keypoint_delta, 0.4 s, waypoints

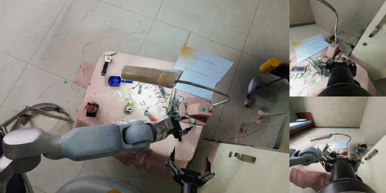R 150 715 14, 19 55 81, 97 2 -24, 104. L 195 915 135, 73 64 25, 35 -3 -94, 40. Camera 949, 0 96 27, 100 0 0

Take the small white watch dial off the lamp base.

L509522506497501505500501496
